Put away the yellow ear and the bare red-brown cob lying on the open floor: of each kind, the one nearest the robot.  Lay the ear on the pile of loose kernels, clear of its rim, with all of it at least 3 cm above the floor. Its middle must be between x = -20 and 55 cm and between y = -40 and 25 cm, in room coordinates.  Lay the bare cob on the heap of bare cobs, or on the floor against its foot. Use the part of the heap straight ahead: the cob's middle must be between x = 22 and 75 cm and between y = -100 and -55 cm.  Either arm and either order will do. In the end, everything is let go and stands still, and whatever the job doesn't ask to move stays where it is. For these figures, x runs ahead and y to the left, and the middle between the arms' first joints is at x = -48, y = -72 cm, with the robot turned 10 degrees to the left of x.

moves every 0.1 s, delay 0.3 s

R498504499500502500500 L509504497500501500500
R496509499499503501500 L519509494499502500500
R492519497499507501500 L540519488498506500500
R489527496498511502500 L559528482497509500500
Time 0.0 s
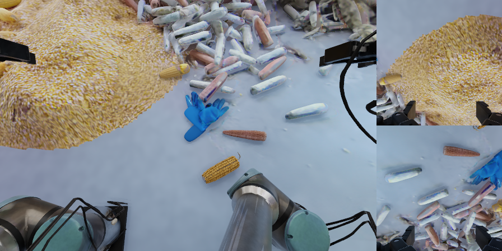C568 R589589325497588548400497499087 L406585321499586551400500497088

R484539495497518503500 L576536476495514500500
R480548493495524504500 L587541473494517500500
R478555493494530505500 L594544470493520500500
R477558492494534506500 L597546469492522501500
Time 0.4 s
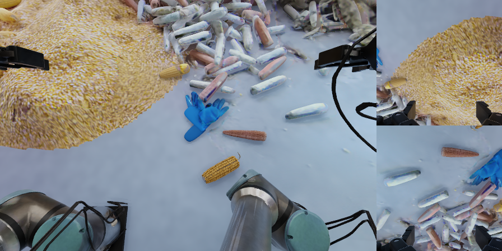C568 R587593324498588547400496505087 L414588319501587549400500502088

R478558492493537506500 L599547468492524501500
R478558492493539507500 L599547467491525501500
R479556492493540507500 L600548466491527500500
R480555492493540507500 L601548466490528500500
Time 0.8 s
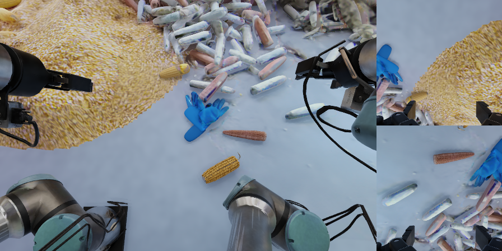C568 R582605323505591542404493527087 L436599313509590544402501517088

R481554493493540507500 L601549466490529500500
R482554493493540507500 L600550466490529500500
R483554493492540507500 L599551466490530501500
R483554493492540507500 L598553467490530501500
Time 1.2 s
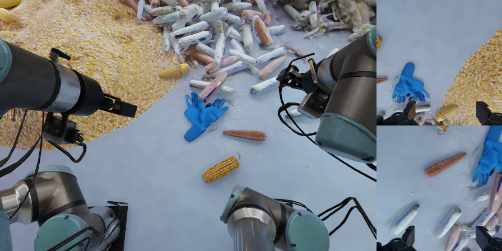C568 R577619321512593533419490557087 L461610305517592534408503538088

R483555493492540507500 L597555467490529501500
R484556494492540506500 L596557468490529500500
R484558494492540506500 L594561468490528500500
R485561494492540506500 L591565469491527500500
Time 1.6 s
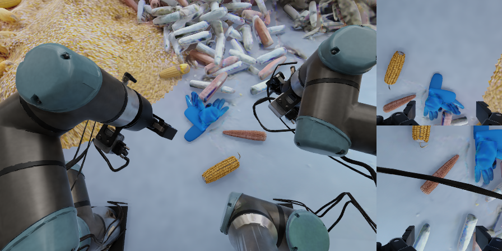C568 R573632319515596523443490582087 L485621298524595521420507559088

R486563494493538506500 L587570470491525500500
R487565494493536506500 L583575472492524500500
R490560495494531505500 L572581475493521500500
R492555496495526505500 L562585478493519500500
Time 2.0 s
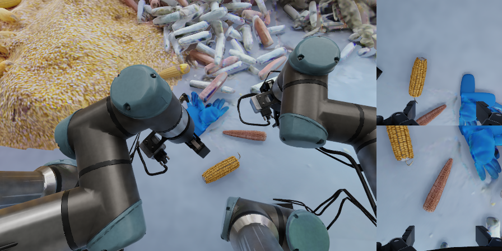C568 R569646318516598511474494596087 L508635290527596508436512576088

R494544497497519504500 L544576484495514500500
R496535498498514503500 L529566489496511500500
R498523499499509502500 L516546493497507500500
R499514500499505501500 L508529496498504501500
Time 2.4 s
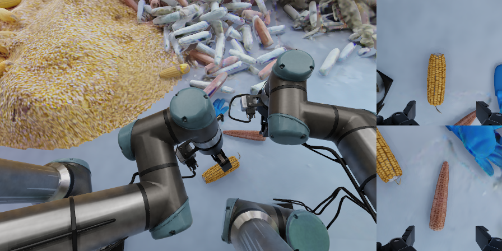C568 R567660317513599502500498600087 L526654284527596497450517585088

R500507500 L504517498
R500504500 L501509499
L500505499
L500502500
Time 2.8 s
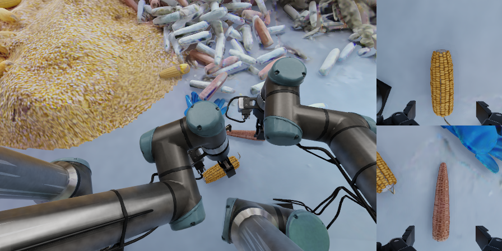C568 R566667316511599499509500600087 L531666282527596492456519588088

hold
hold
hold
hold
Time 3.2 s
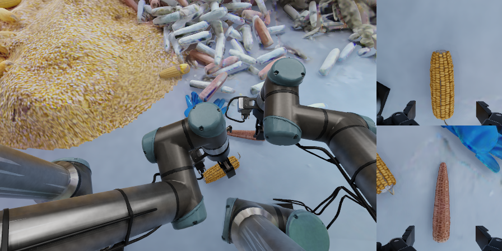C568 R566667316511599499510500599087 L532668282526596492457520588088

hold
R499509499500500500480 L499508496
R498519499500501500480 L498516492
R499537498500502500480 L502533489
R499551497500503500490 L505547488
R501556497500503500494 L508552490
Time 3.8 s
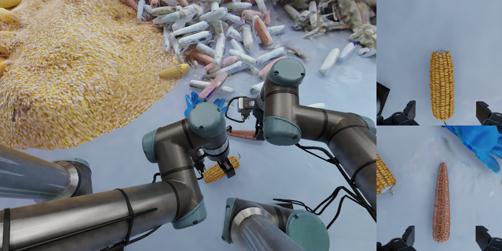C568 R566668316511599499510500599087 L532668282526596491457520588088

R502556498 L510552492
R503547498 L509544494
R503538499 L508537496
R502525499500500500460 L505525497501501500460
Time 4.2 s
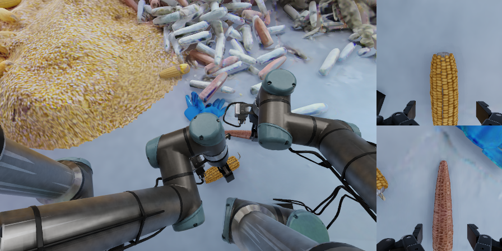C568 R566679316511599499512500599067 L533678280526596491457520588088

R501515499500500500460 L503516498501501500460
R500508499500500500460 L501508499500500500460
R500504500 L500504499
R500502500500500500460 L500502499500500500460
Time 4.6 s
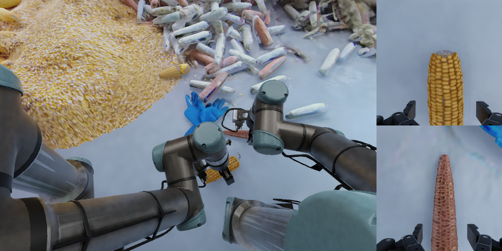C568 R567688316511599499513500599067 L535687279526596492457520588088

R500501500500500500461 L499501499500500500460
R500498499500500500466 L499501499500500500460
R500498499500500500466 L499501499500500500460
R500498499500500500466 L499501499500500500460
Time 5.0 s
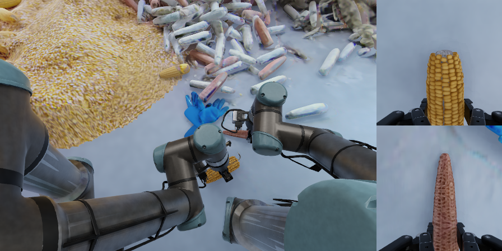C568 R567690316511599499513500599035 L535688278527596492457519588054

hold
hold
hold
hold
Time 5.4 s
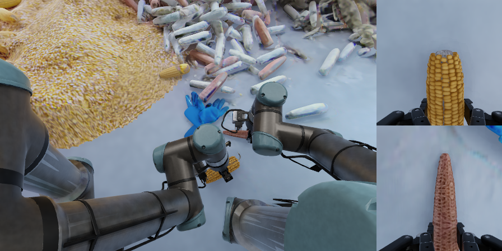C568 R567689315511599499513500599034 L535688278527596492457520588054

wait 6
R500495500 L498492500
R500490501 L498483500
R500480502 L492464503
R500470505 L488444507
R499459511 L472429516500501500490
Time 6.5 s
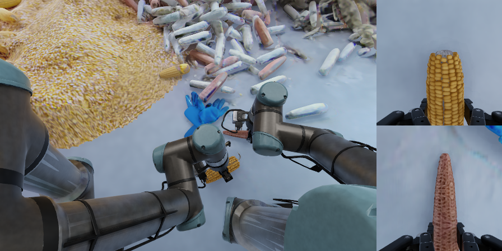C568 R567689315511599499513500599034 L535688278527596492457520588054

R498450517500499500490 L457420523500502500490
R497445529500494500490 L438423532500504500490
R496442539500489500490 L424428539500505500490
R495445552500484501490 L413440544500506500490
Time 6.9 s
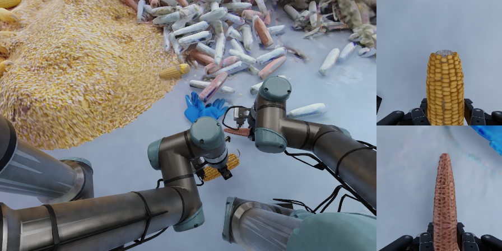C568 R567683316511599498513500599034 L532677280526596492457519588054

R493450561499480501490 L405450548500507501490
R492459569499476501490 L400460550500507501490
R492466574499473501490 L397468551500508501490
R492474578499470502490 L396474552499508501490
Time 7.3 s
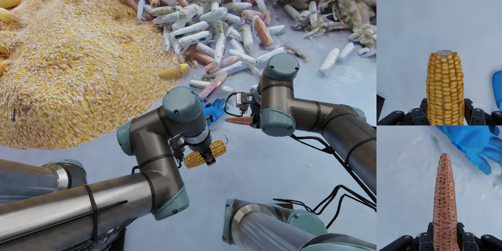C568 R566670325511599499506500600034 L515661289525596491460519590054

R492480580499468502490 L395477552499509501490
R491486582499466502490 L394479552499509501490
R491490583499465502490 L394480552500509501490
R491493583499464502490 L394480552500509501490
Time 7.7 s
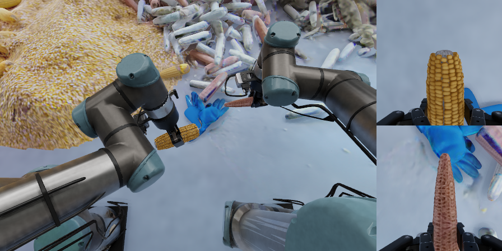C568 R564661342509600501484501599034 L491653302523597489466519592054

R491495583499463502490 L393481552500509501490
R491497583499463502490 L393482553499510501490
R491498583499463502490 L392482553499510501490
R491500583499464502490 L392482553499510501490
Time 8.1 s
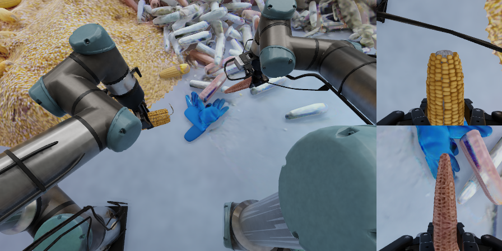C568 R562658362507600502457501590034 L465649315521597487473519594054

R491501584499465502490 L392482553500509501490
R491504583499467502490 L392482553500509501490
R491507583499469501490 L392482553500509501490
R491514581499471501490 L392483553500509502490
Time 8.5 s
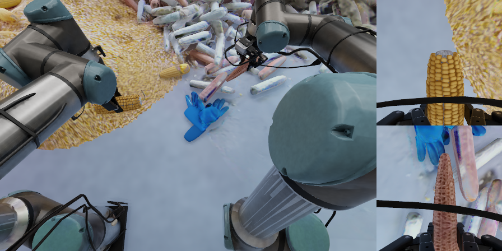C568 R561657382505600503431501573034 L440645328519597484481519596054

R491520579499473501490 L392483553500508502490
R492529570499478501490 L392486553500508502490
R493536562499482501490 L392490553500507501490
R495539547499488501490 L394502552499507501490
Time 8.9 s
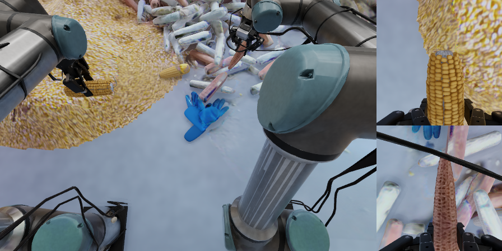C568 R559659402503600503415501552034 L415641341517597483488519597054

R496540535499492501490 L396513551499506501490
R497534522500496500490 L413528542500505501490
R498529514 L430540533500503501490
R498521508 L452541522
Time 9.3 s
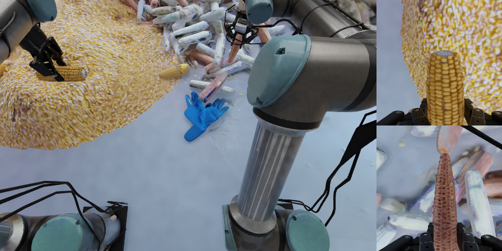C568 R557667417501600503407500538034 L389639354514597482493519598054

R499515505 L470537514
R499511503 L483528508
R499510501 L491520504
R499507500 L495512501
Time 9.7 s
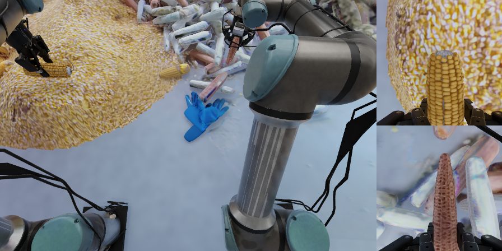C568 R557674422501600503407500536034 L371647363513597481496520598054

R499505500 L497507500
R499504499 L498503499
R499502499
R500502499
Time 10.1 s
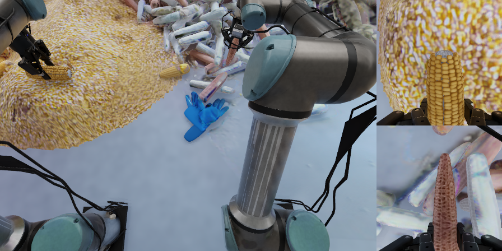C568 R557676422501600503407500536034 L368653364513597481497520598054

hold
hold
hold
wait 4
R500499501500500500514 L500499499500500500534
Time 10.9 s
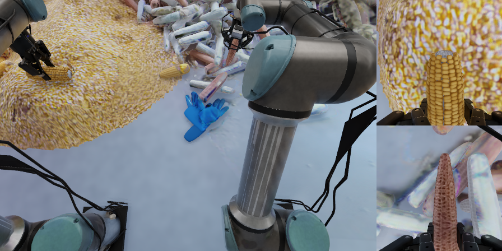C568 R556677422501600503407500536034 L368654364513597481497519598054

R500499501500500500512 L500499499500500500534
R500499501500500500512 L500499500500500500534
R500499501500500500512 L500498500500500500534
R500490500500500500509 L500490502500500500527
R500483500 L499482504500500500513
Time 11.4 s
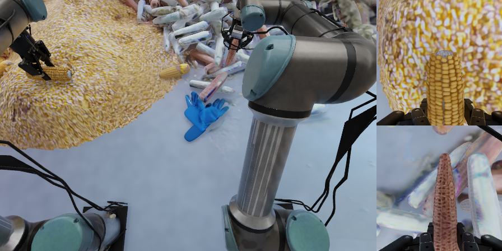C568 R556677422501600503407500536035 L368654364513597481496520598057

R500465500500500500540 L496464508
R500448500500500500540 L494450511
R500434500500500500540 L492436513
R500425500500500500540 L491428515
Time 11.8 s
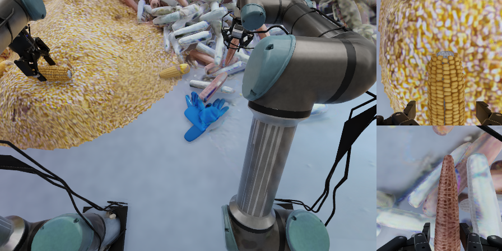C568 R556676422501600502407500536046 L368652364513597480496520598087

R500432500500500500529 L491434513
R500440500500500500514 L492443511
R500458499 L495462508
R499473499 L497476505
